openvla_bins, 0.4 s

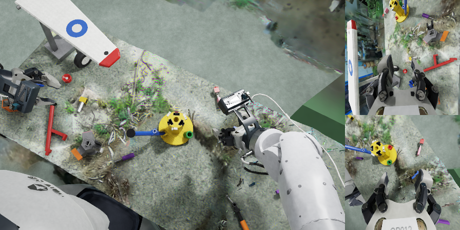R 146 30 864, -40 -24 88, 87 -40 29, 74. L -309 -58 832, 76 18 62, -41 88 25, 46. Camera 956, 0 -34 -94

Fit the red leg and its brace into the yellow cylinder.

149 135 135 177 109 88 152 115 129 134 86 69 74 93
